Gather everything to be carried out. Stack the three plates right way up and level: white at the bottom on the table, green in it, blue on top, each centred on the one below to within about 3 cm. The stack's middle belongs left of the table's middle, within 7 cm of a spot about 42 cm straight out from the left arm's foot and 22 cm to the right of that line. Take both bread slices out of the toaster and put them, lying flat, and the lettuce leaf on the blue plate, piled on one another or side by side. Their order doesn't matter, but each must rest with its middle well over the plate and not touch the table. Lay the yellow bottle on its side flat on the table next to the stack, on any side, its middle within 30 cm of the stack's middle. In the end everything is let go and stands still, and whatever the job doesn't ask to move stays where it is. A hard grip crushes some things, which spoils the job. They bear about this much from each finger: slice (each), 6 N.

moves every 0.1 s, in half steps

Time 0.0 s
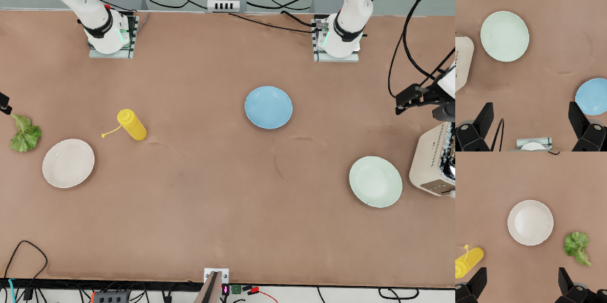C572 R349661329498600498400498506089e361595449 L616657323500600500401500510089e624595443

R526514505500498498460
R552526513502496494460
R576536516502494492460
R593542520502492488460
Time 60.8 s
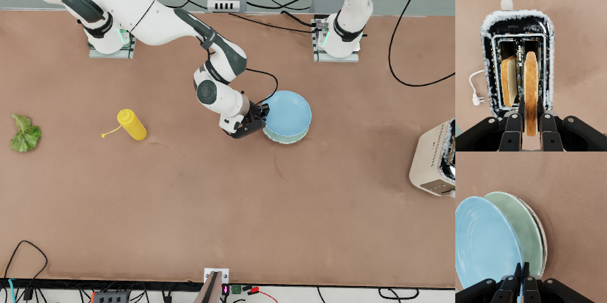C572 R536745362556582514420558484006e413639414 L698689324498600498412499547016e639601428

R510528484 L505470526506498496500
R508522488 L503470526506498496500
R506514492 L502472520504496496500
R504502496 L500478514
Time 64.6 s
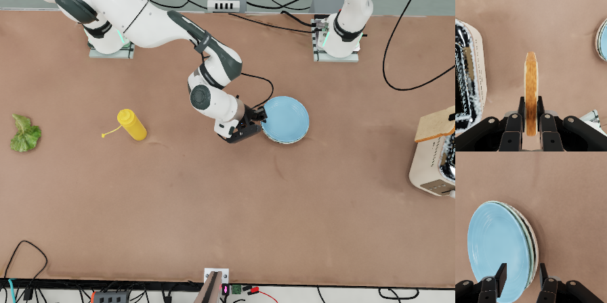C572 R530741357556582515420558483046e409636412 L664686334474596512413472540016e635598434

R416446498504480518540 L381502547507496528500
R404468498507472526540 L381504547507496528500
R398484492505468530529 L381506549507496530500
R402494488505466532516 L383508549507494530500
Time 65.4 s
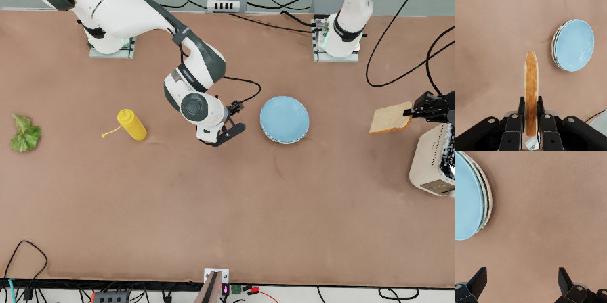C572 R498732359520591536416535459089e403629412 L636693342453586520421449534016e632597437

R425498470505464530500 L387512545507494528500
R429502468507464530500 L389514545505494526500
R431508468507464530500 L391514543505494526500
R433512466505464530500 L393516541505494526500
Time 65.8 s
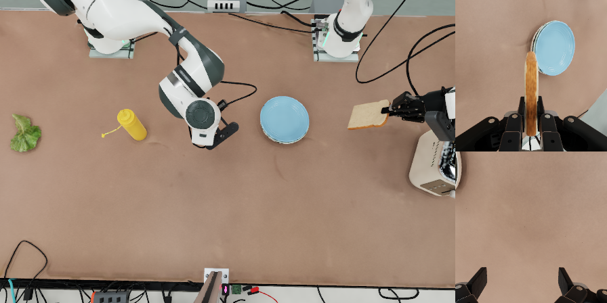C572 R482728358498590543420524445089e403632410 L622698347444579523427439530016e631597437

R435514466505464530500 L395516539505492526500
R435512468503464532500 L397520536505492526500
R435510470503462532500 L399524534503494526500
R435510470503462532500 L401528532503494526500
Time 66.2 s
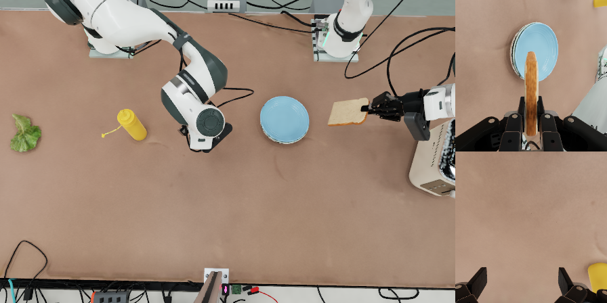C572 R467727356475586545428515432089e406638408 L609703351435572525433430525016e630597437

R433508472503462532500 L403532530503494526500
R431508472503462532500 L405538528503496526500
R429506472505462532500 L407544526503496528500
R427506474505460532500 L409548524505496528500
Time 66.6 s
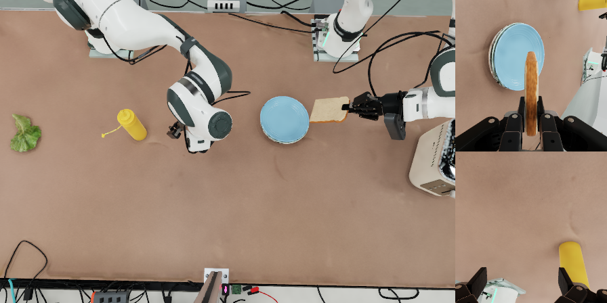C572 R453725354453578542441508420089e410643408 L596709355427563526440422521016e629597435

R427504474505460532500 L411552522505496528500
R427504476503460532500 L414554520505496528500
R425502478503460532500 L414556520503496526500
R420508484505462532500 L416558518503496526500
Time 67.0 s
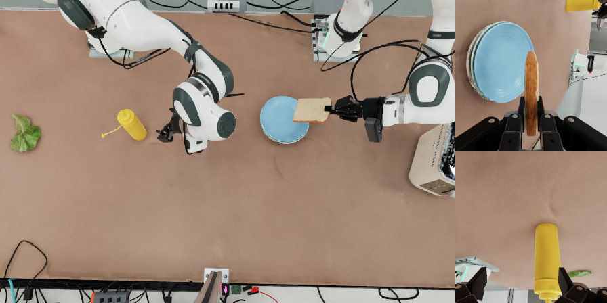C572 R440724351435568534456503410089e411644409 L584717359420553528449415516016e628600428

R414510488505464532500 L418558518503496526500
R422518492503470526500 L420560518503496528500
R434524492500476518500 L422560518505494528500
R460518493498484510500 L434564514503494524500
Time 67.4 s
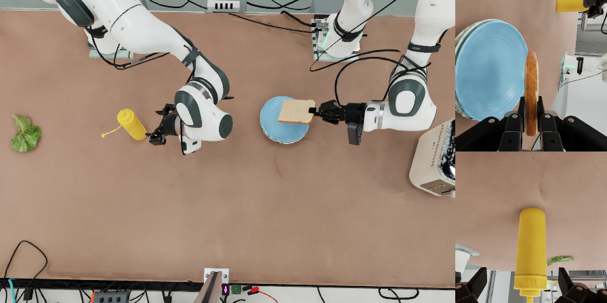C572 R428728350423558528467502406089e411642410 L573727362415543529458410512016e626605419

R480508492496488504500 L446562511500494520500
R496500490496490500500 L460544505498496514500
R504498488494492500500 L472534497498496512500
R506498488494492500500 L478526491496496510500
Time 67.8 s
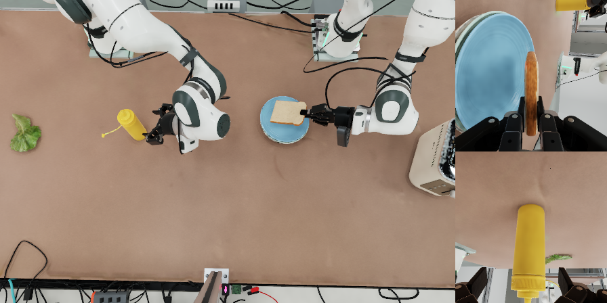C572 R426728350422557527468502405089e411640411 L569736364413538530462408509016e626610412

R506502488494492500500 L482524488494496508500
R506502492496494500500 L484516488494496508500
R504502496 L484514490494496508500
L484512490494496508500
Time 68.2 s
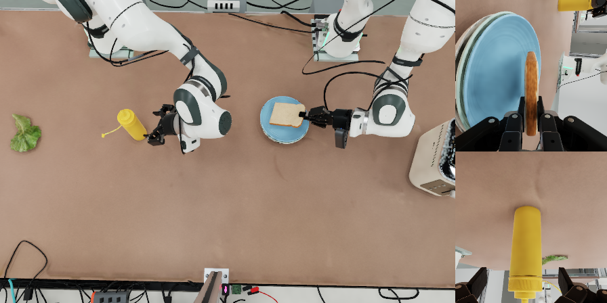C572 R427728349422557524471500404089e411639411 L569739364412538530463408509016e626612409

L484512490494496506500
L484512490494496506500
L484512490494496506500
L484512490494496508500
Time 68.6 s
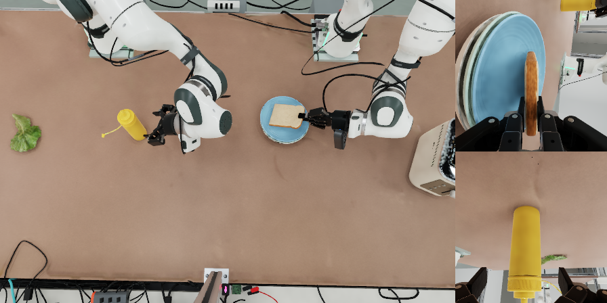C572 R427728349421557523471500404089e412639412 L569742364412538529463408509016e625614407

L484508490494496508500
L484502490494496508500
L484498490494496508500
L484496492494496506500
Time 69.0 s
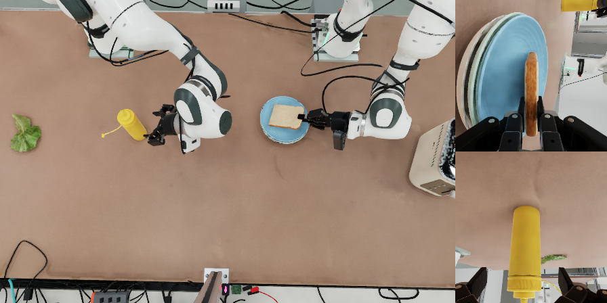C572 R427728349421557523471500404089e412639412 L569743364412538529463408509016e625615406

L484494492494496506500
L484494492494496506500
L488496496496498506500
L494498498
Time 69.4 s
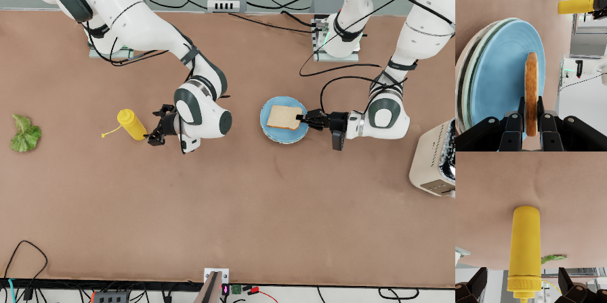C572 R427728349421557523471500404089e412639412 L567743363411537528465407510016e625615406

hold
hold
L502496500
L502496500
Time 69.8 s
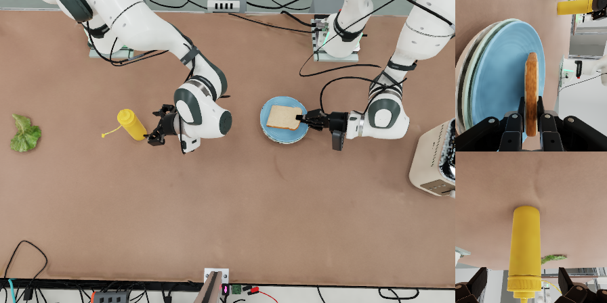C572 R427728349421557523471500404089e412639412 L567743363411536527465407511016e625615406

hold
hold
hold
hold
hold
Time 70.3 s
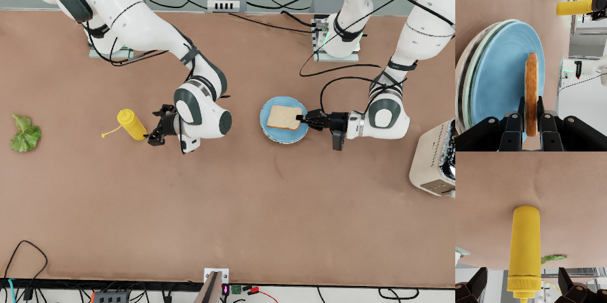C572 R426728349421557524471500404089e411639412 L567743362411536527465407511016e626615406

R476514509 L500498502500500500512
R452528515 L500498502500500500512
R429540524 L500498502500500500512
R427534528
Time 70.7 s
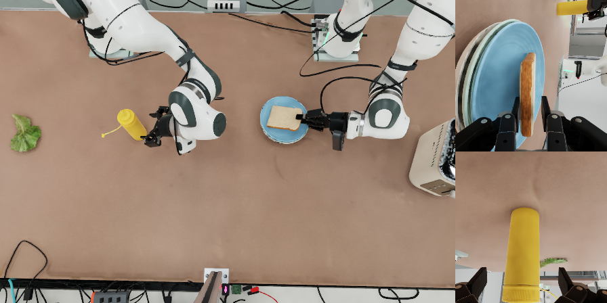C572 R421733350422558524472502404089e409637411 L567743362411536527466407511028e626615406

R435522528
R439512527 L528490493
R439506527494500502500 L556482485
R437506528494500502500 L579476478500500498500
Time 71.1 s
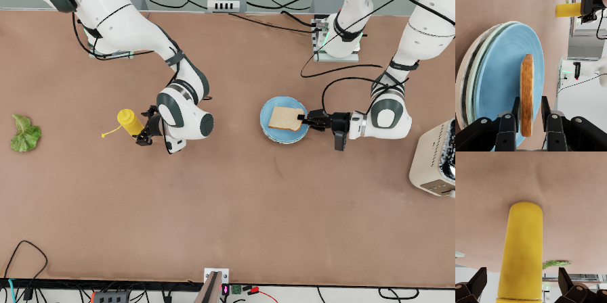C572 R413736353422558525472504404089e405632412 L570742361410535526466406510028e627615406

R443504523492500504500 L585458478498504492500
R450504519492502504500 L580444480496506484500
R468502513492502504500 L576434482493506478500
R482500508492502504500 L576428484493506472500
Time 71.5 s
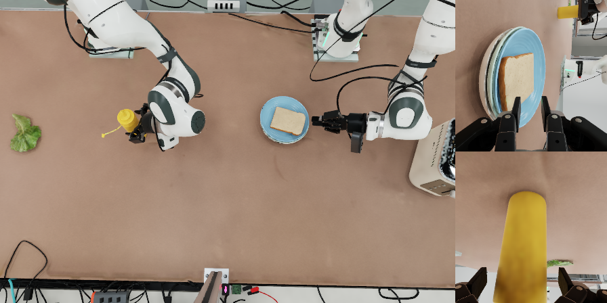C572 R407737355422557525472504404089e402628413 L581737357412540526462408514028e630612409

R490500502492502502500 L578428486493506472500
R492498500492502502500 L572442488495504474500
R492498500492502504500 L564458492497502476500
R492498500492502504460 L570464490497502476500
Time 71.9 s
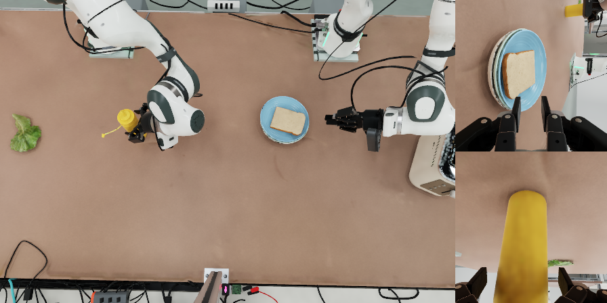C572 R406737356422557525472503404088e402627413 L591729355417549525454413519028e631607417

R494498500494502502460 L580466488497504474500
R496498500496500502460 L590462480495504470500
R498498500498500502460 L597458476493502470500
R498500500498500500460 L597454472493502468500
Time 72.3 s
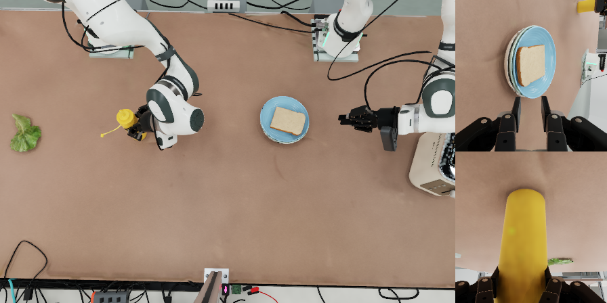C572 R406737356422557524471500404052e401626414 L603725352423558525446419523028e632604421

R500502500500500500460 L597454474493502470500
R500490500500500500460 L595454474493502470500
R500478498500500500460 L595456474493500470500
R500452498 L597456474493500468500
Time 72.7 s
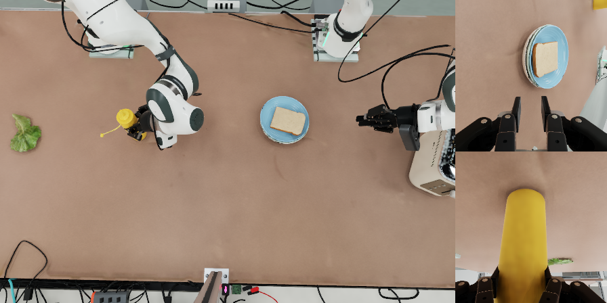C572 R406736355422558524471500404052e401625414 L616719348430568523438427528028e633602425

R500428500 L599456474493500468500
R498410502 L597458472493500468500
R498428504 L599458470493500470500
R500454506506498500490 L601460470493500468500
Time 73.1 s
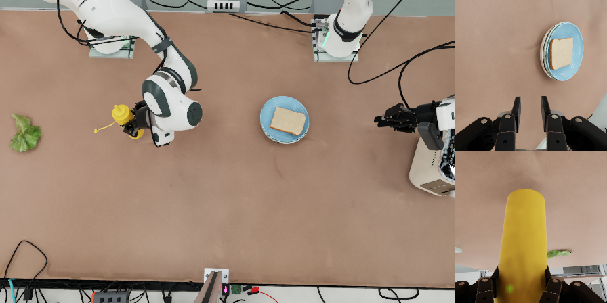C572 R406726354422559523470497405052e399622417 L629714345439576521430436532028e634601427

R500478508508496502490 L601462470493500470500
R500492508508496502490 L601464468491500468500
R502496508510496502490 L603464468491500468500
R502496504508496502490 L601464468491500468500
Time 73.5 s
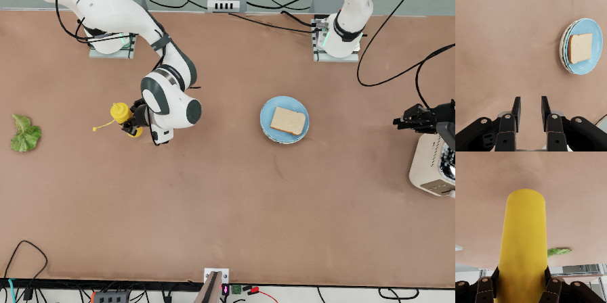C572 R405725355422558523470498405052e399620418 L643711341449584518424446536028e635601428

R504494502506498502490 L603466468491498470500
R504496500 L605468465491498470500
R504498498 L605470465491500470500
R504500494 L607472465491500468500
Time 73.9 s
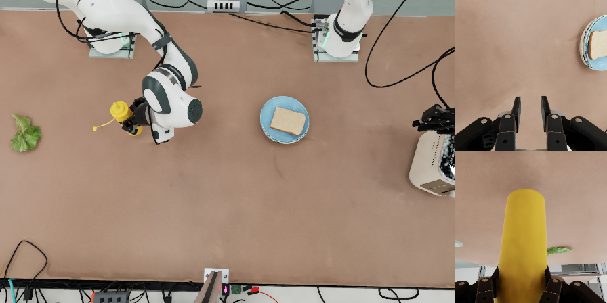C572 R405724356421557523471500404052e399620418 L656707338459590515419456538028e636601428

R504500494 L609476463491502468500
R504500494 L607478461491502470500
R504502494 L609482459491502470500
R504504496 L613486457491502470500
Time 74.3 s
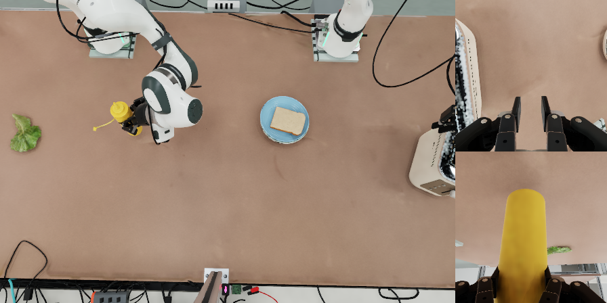C572 R405724356421557523471500404052e399620418 L670704334470595510414468540028e637601428

R502506498 L615490455491504470500
R502506498 L617492455491504470500
R500506498 L617492453491506470500
R500504500 L617490455491506470500
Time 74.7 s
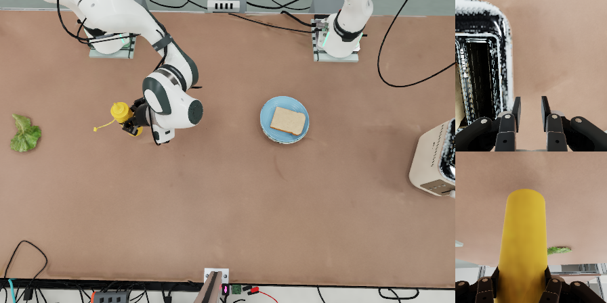C572 R406724356421557524471500404052e399621417 L684703330481598506412480543028e639602427

L615492455491506470500
L609494457493504472500
L597496460493504474500
L585496462495504476500
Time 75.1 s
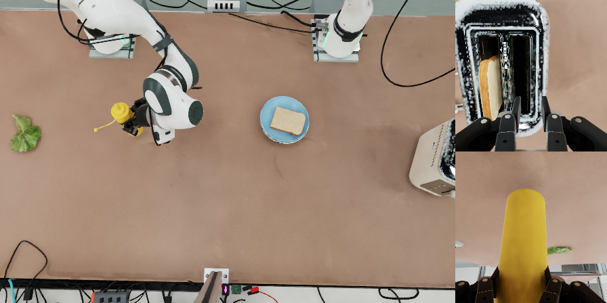C572 R406724355421557524471500404052e400621417 L696703327490600502411490544028e641604424

L567494468498504480500
L557498471498504484500
L551502473498502486500
L549504475498502488500
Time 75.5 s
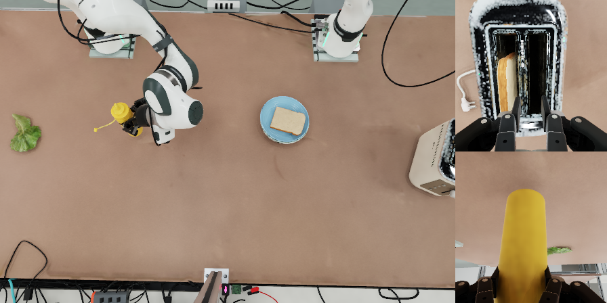C572 R406724355421557524471500404052e400621417 L702704325494600501411494545028e642605422

L547504477500502488500
L543504477500502488500
L543502475498502488500
L541502475498502488500
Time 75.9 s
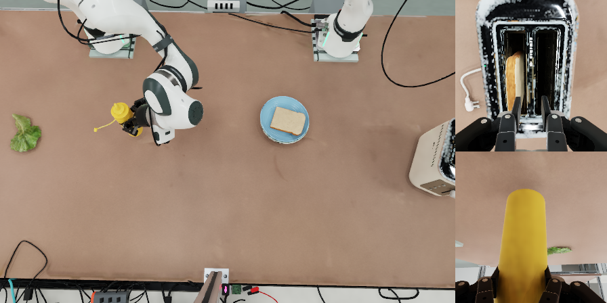C572 R406724355421557524471500404052e400621417 L704706324495600501411495545028e643606420

L539500477498502488500
L536496479498502490500
L530492479500502490500
L528490481500502490500
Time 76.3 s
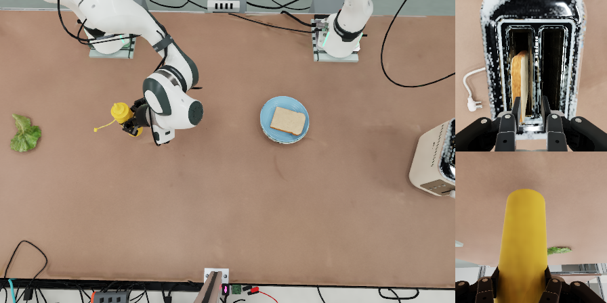C572 R406724355421557524471500404052e400621417 L706707324496600500411496545028e643607419

L526490481500502490500
L524490481500502490500
L522492483500502492500
L514496488500502494500
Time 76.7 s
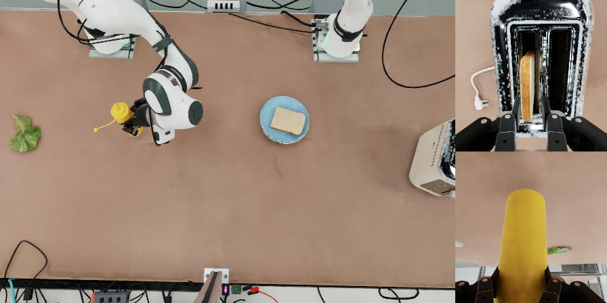C572 R406724355421557524471500404052e400621417 L709706322499600500411499545028e643608418

L506498494
hold
hold
hold
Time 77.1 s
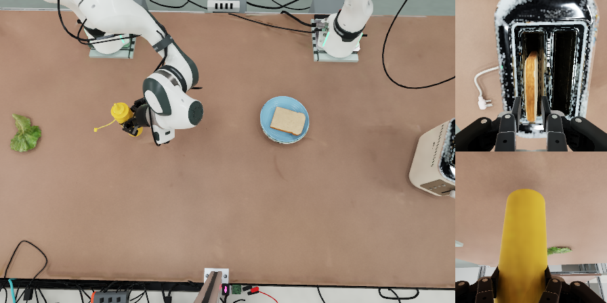C572 R406724355421557524471500404052e399621417 L709706321500600500411500546028e643608418

hold
hold
hold
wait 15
R530510501502494484490 L500514498
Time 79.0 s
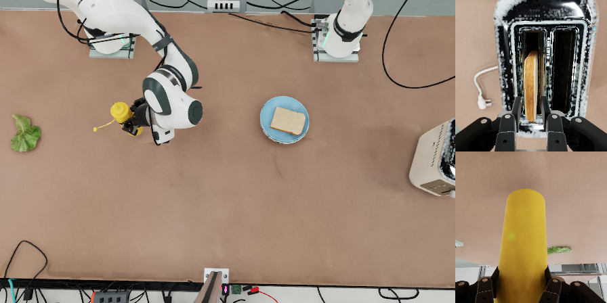C572 R406724356422557524471500404052e399621418 L709706321500600500411500546028e643608418

R560518505503488468490 L502532494500498500500
R582522506505482456490 L502544494
R592520510507478450490 L502552492
R590518510507478450490 L502548488
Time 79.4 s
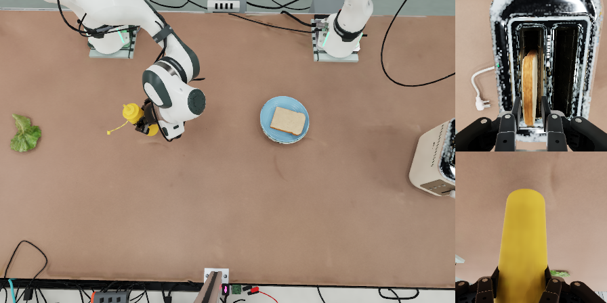C572 R418728357434572520478506403052e397618420 L709710322501600500411501546028e643608418

R584518510507478452490 L502544486
R582522508507478452490 L504534484500498502493
R584526508507476450490 L504526484500498502493
R588526508507476450490 L506518484500498502493
